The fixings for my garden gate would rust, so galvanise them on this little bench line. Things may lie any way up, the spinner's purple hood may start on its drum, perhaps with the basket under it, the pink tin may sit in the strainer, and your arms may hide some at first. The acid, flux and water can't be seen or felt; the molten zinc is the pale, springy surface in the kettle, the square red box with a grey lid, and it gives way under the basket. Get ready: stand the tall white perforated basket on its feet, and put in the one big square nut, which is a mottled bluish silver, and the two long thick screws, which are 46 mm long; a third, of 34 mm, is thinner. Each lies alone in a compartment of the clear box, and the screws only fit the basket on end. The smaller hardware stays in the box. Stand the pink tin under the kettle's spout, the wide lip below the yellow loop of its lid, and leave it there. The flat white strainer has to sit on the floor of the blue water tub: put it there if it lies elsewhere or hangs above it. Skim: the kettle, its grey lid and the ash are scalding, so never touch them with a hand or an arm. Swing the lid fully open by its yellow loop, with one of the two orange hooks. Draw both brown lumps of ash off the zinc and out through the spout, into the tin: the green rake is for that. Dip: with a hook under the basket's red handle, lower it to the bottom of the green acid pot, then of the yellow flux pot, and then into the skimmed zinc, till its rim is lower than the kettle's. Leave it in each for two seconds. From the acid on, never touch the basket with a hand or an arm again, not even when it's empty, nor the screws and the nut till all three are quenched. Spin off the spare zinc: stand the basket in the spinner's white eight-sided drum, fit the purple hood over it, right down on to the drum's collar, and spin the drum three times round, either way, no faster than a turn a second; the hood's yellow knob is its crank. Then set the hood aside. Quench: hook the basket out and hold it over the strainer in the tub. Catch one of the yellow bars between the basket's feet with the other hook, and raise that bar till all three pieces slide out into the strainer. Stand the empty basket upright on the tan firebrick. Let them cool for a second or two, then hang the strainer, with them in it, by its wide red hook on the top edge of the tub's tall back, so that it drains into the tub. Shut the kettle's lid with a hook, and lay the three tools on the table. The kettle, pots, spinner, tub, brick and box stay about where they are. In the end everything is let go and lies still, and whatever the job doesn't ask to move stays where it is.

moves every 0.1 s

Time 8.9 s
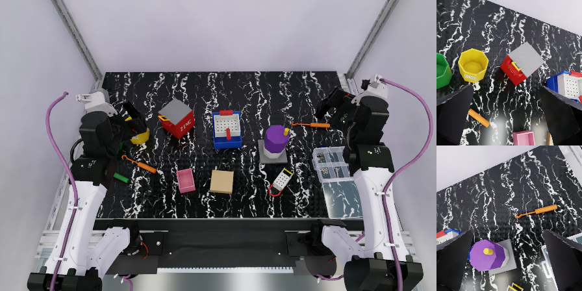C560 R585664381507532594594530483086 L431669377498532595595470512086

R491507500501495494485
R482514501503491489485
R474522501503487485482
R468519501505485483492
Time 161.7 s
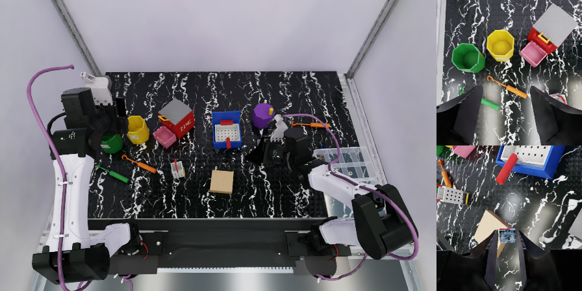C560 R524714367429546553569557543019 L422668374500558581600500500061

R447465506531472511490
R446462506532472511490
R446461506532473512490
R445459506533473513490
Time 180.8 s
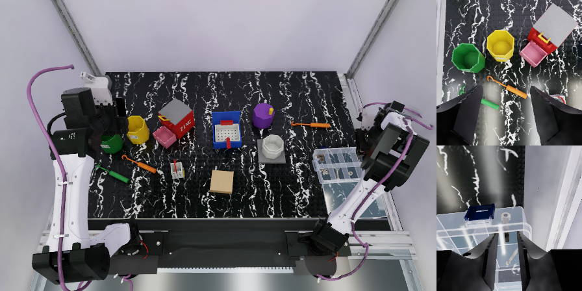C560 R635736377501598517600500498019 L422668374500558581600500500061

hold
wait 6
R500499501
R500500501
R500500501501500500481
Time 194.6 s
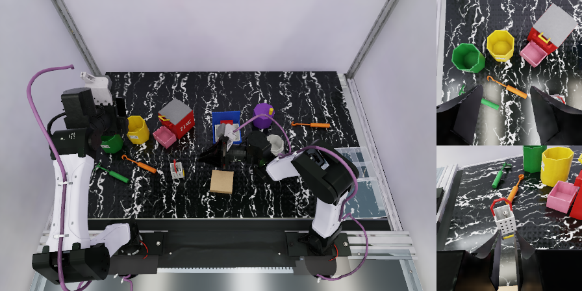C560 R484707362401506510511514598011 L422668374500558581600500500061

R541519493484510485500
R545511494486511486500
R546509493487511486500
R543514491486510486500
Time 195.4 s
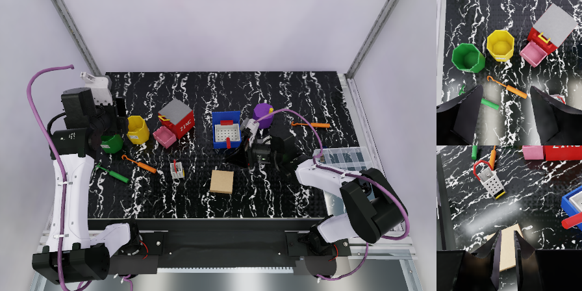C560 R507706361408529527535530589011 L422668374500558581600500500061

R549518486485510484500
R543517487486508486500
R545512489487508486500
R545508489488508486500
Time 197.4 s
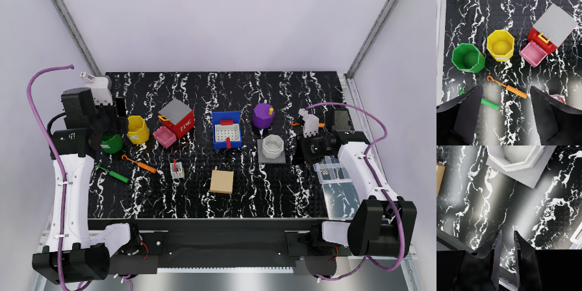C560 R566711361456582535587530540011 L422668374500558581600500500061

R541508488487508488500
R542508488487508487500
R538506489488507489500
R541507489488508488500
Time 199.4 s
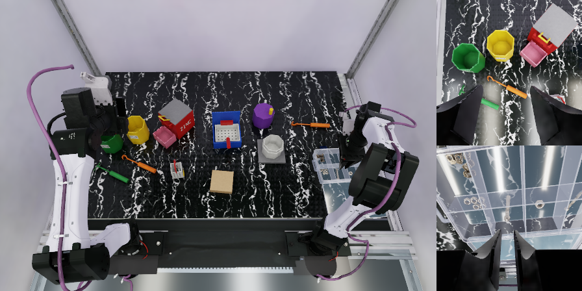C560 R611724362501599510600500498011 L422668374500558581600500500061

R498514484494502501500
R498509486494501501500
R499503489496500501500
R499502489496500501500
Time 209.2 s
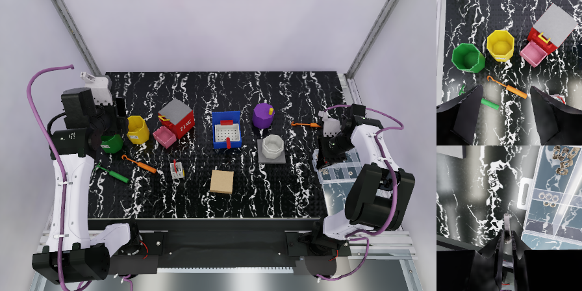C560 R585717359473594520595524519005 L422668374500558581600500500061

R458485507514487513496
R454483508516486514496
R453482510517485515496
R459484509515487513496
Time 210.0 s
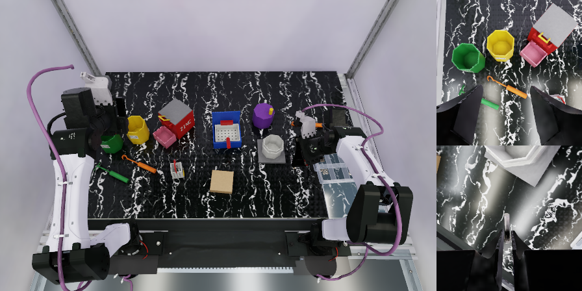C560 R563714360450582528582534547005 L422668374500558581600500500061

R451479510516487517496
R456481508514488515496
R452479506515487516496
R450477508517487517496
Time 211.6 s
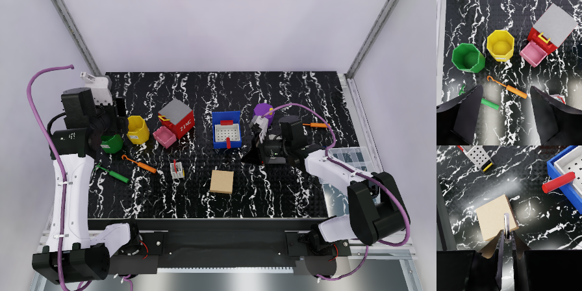C560 R518710363412542521536532588005 L422668374500558581600500500061

R457477501515486516496
R455477499515484517496
R453474499516484518496
R458474498515485517496
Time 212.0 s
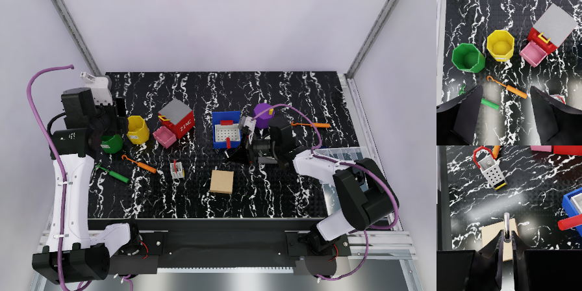C560 R506709363406530513522528594005 L422668374500558581600500500061

R455473497516484517496
R453469498518483519496
R457468500517484518496
R453469499518483519496
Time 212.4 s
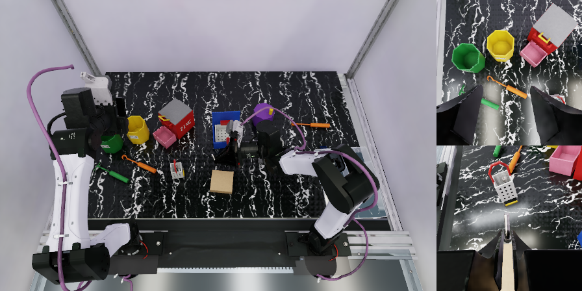C560 R495710362402520503507522597005 L422668374500558581600500500061

R451469498518483520496
R458468498517485518496
R456474496516484518496
R456476495517483518496
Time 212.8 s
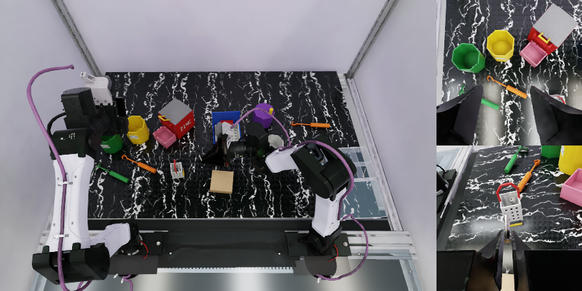C560 R483710362401509492493513599005 L422668374500558581600500500061

R461475497516485516496
R463483494513486514496
R470485494511488512496
R471486496511489512496
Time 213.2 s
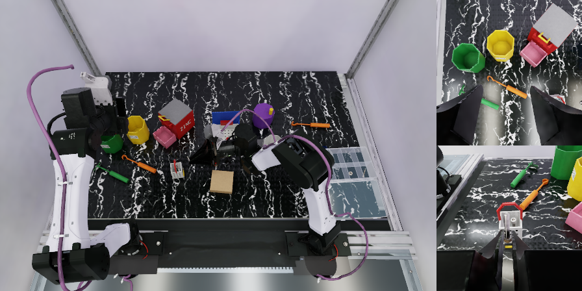C560 R473711361402501481481504598005 L422668374500558581600500500061

R474490496509490510496
R480491495506493507496
R484491495504495506496
R487490496503496504496
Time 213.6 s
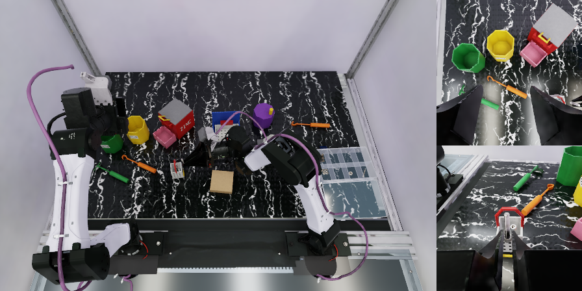C560 R468714361403498476476502597005 L422668374500558581600500500061

R488491497503497504496
R488492498502497503496
R489493498502498502496
R490492498502498503496
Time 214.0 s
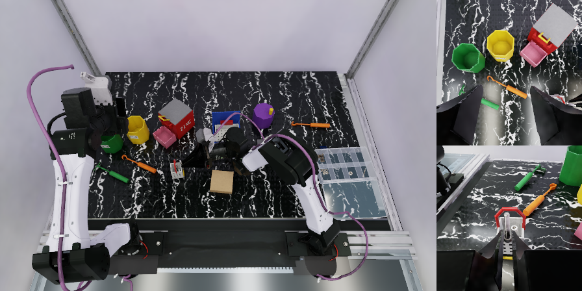C560 R467716360403498475475503597005 L422668374500558581600500500061

R492491498502498503496
R494491498502498503496
R495490498503498503496
R495489499503498503496
R495489499503498503496
R494489499503498503496
R495489499503498503496
R495489499503498503496
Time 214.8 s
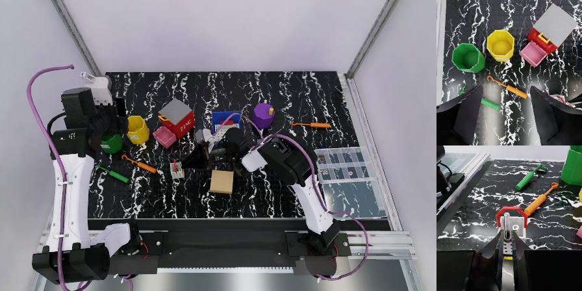C560 R467716360403498475475503597005 L422668374500558581600500500061

R495489499503498503496
R495491499502499503496
R497493499
R499496499
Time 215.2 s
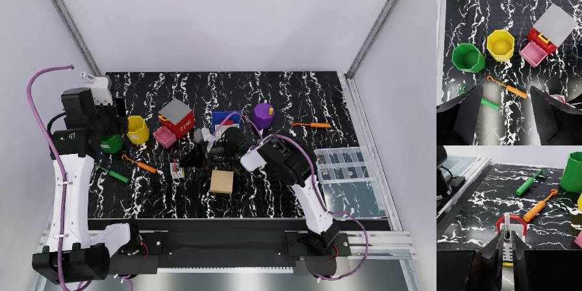C560 R465714359404497474474500596005 L422668374500558581600500500061

hold
hold
hold
hold
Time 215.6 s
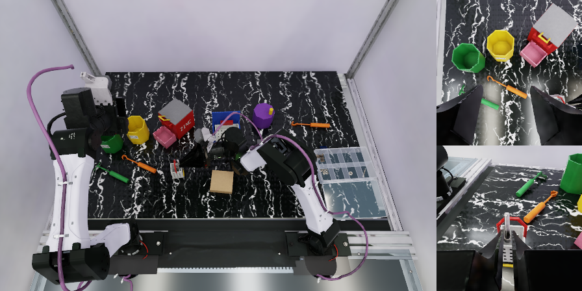C560 R465713359404496474474500596005 L422668374500558581600500500061

hold
R498503498500498499496
R496505497501496499496
R494506496501495499496
R493509496500497499496
R492511496
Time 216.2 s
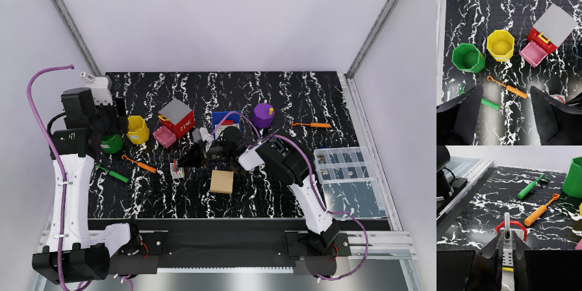C560 R463714359405496471471499596005 L422668374500558581600500500061

R494510497
R496507499
R498505501501501500496
R499505502
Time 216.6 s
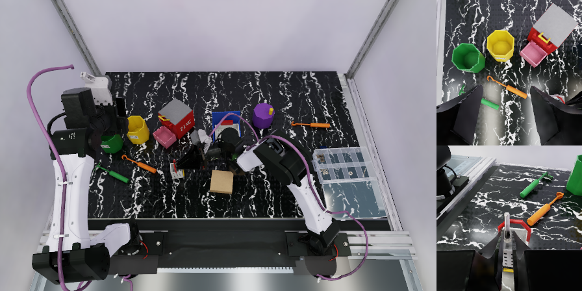C560 R462715358405496470470500595005 L422668374500558581600500500061

R500506502500501499496
R500505501
R500504501
R500503501
R500503501
R500503501
R500503501
R500503501
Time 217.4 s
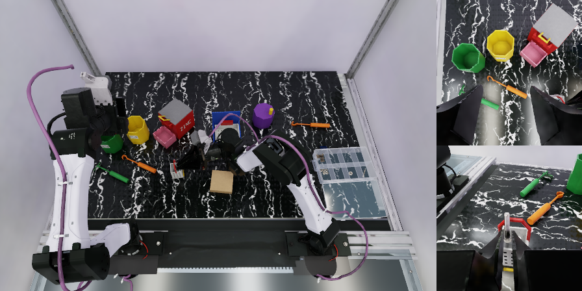C560 R462716358405496470470500595005 L422668374500558581600500500061

R500503501
R500503501
R500502501
hold
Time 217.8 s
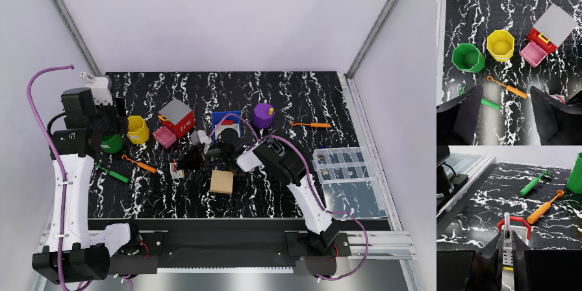C560 R462716358405497470470500595005 L422668374500558581600500500061

hold
hold
hold
R500500500500501500514
R500500500500500500506
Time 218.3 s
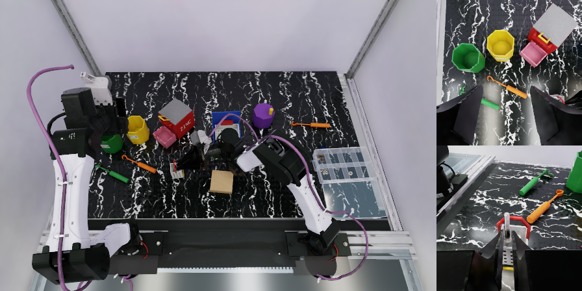C560 R462716358405497470470500595010 L422668374500558581600500500061

R500500500500500500505
hold
hold
hold
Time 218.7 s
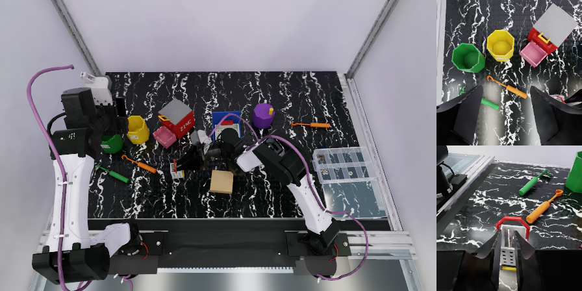C560 R462716358405497470470500596011 L422668374500558581600500500061

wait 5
R509499501 L497505500502492499500
R517498503 L495511501503483498500
R525494505499500499500 L493518500503476498495
R531489506498500499500 L491520500503472497495
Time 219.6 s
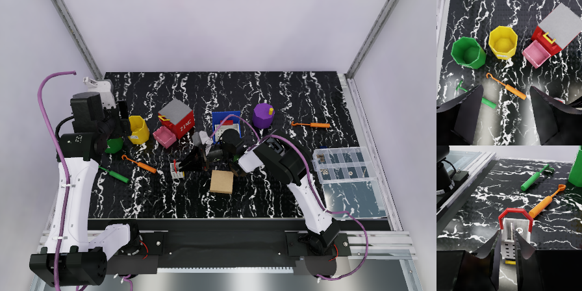C560 R465718358405498470470502595011 L423672373491559581599500511059

R535475508497502498500 L491526499503469497492
R538466507494503496500 L492532497502468496495
R539462508495509495500 L496539497501468496493
R539462510497515495500 L497541498501468496500
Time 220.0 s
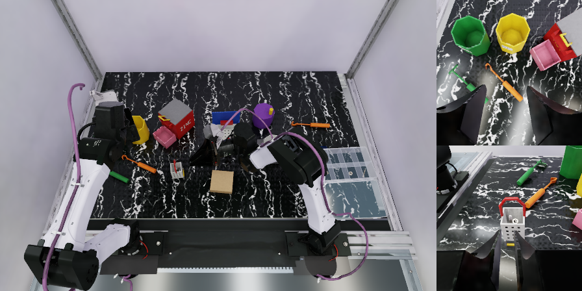C560 R474714361403500475475507597011 L423682372476561576595498532052

R530475508498514496500 L495527501503474497500
R533485509496517494500 L496529501502474497495
R537490510495520493500 L497530499503473497495
R547491509493523491500 L500538496501472497492
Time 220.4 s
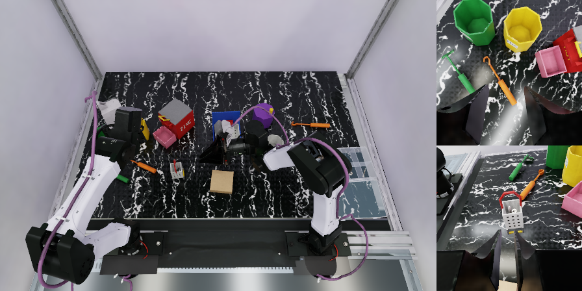C560 R485708362401507490491513599011 L425692372460562568584495554045

R551483510495524491500 L501546492499471497495
R538483509497519494500 L496534492499476499500
R539488507496518493500 L495534489499476499500
R541496505493519491500 L496536487498476499500
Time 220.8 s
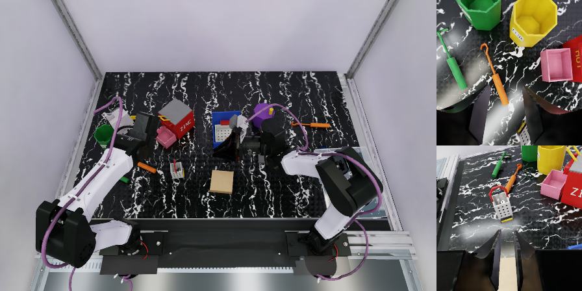C560 R495701364401511507509514599011 L427702372452564560573492568041

R537501503493516492500 L495532487497480500500
R541494503494518492500 L496536486495479501500
R542492502495518492500 L496535485495477501500
R537498501494516493500 L495528487496480502500
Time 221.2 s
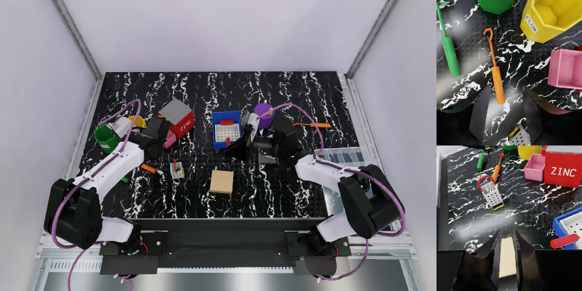C560 R507699365405520524528519594011 L429714370444569546557492582041

R541496501495517492500 L496528490494483504500
R543497501494518492500 L497522495495485505500
R537501500494515492500 L496515497496488506500
R539494501495517493500 L495509496497492506500
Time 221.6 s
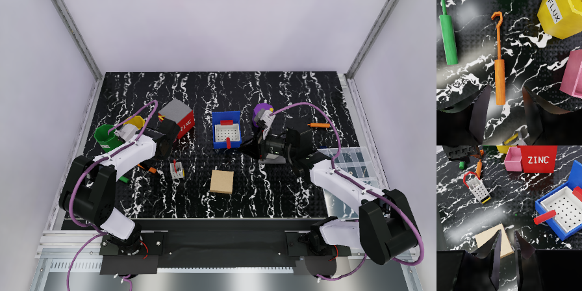C560 R517695366411527537543519588011 L430723370438571534546497589041

R540491502495517493500 L491500492498495505500
R535492503496516494500 L490496493499497505500
R539485504497517494500 L490495493498498506500
R541481505498518494500 L490495492498499506500
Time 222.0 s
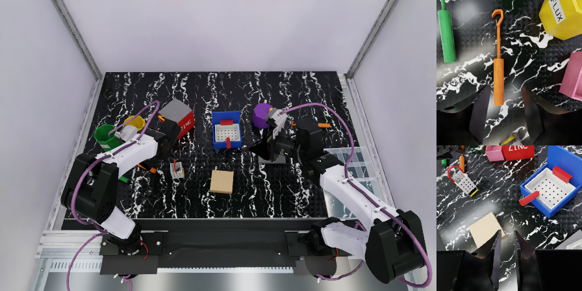C560 R526694366418534547555521581011 L430724370438571534544496590041

R535483505498515495500 L491495492498499506500
R538481505499517494500 L490495492498499506500
R540482503498518493500 L490495492497499506500
R534485503498515494500 L491496493498499506500
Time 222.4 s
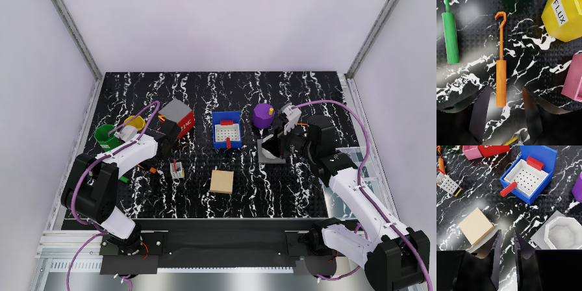C560 R538690367431541559570519569011 L429723369436570533544498590041

R539481503499517494500 L494496495498499504500
R540480503499518494500 L496497497
R535484502499515495500 L499498499
R538480503499517494500 L501499501
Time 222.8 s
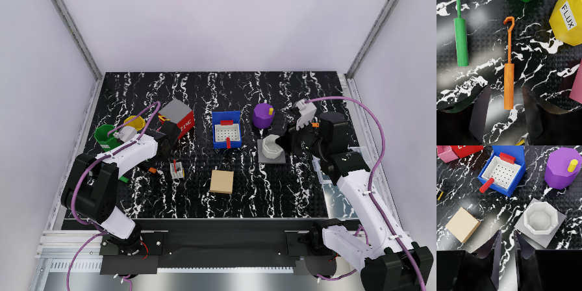C560 R548686368443547568581517556011 L427723367434568531543501590041

R540480503499518493500 L502499503
R534482503499515494500 L502499503
R539481503500517494500 L502499503
R541482502498518493500 L502499503
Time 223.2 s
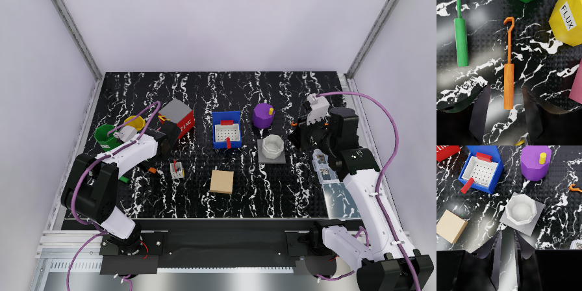C560 R557682369457552574589513543011 L427722367434568531543501590041

R535484502499515494500 L502500502
R538480503499517494500 L502500502
R541483504498518493500
R535487503498516494500
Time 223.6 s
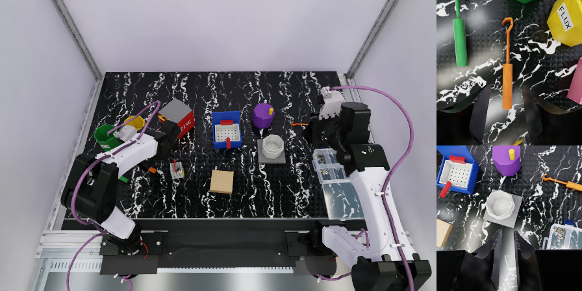C560 R568678370472556578596509527011 L427722368434568531543501590041

R536484503499516494500
R534485501499515494500
R535483502499515494500
R527485503500512495500
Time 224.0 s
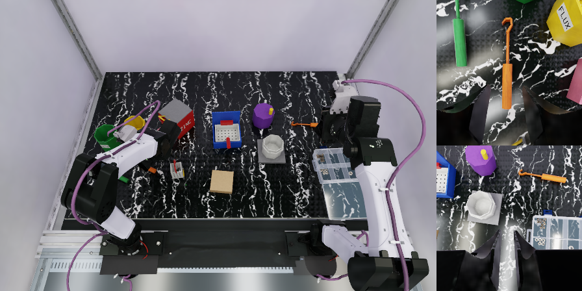C560 R577675371486560579599504514011 L427722368434568531543501590041

R522486503501509496500
R518486503502508497500
R518484504503507498500
R516483505504507498500
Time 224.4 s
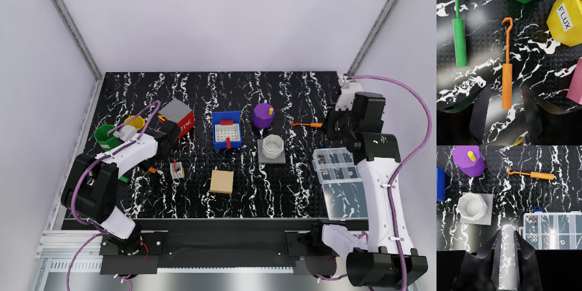C560 R581673371492561579600502508011 L427722368434568531543501590041

R515484505504506498500
R513485505503505498500
R513485504503505499500
R513485504504505499500
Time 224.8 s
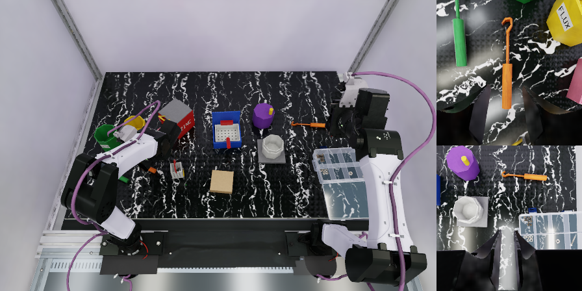C560 R583671372496561579600501504011 L427722368434568531543501590041

R510487503504504499500
R507489502504503499500
R505489502504502499500
R505489502504502499500
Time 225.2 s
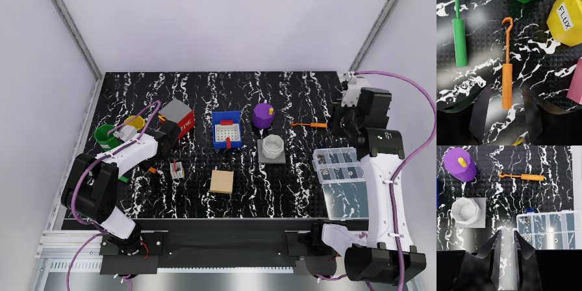C560 R584670372497561579600501503011 L427722368434568531543501590041

R504489502504502499500
R504489502504502499500
R504490502504502500500
R503493501503501500500
R502495501
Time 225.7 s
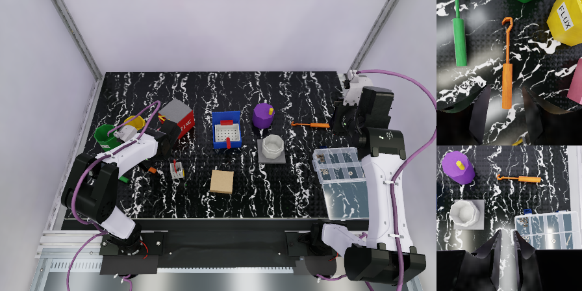C560 R585669372499560580600500501011 L427722368434568531543501590041

R500495501
R499495501
R499496501
R499497501
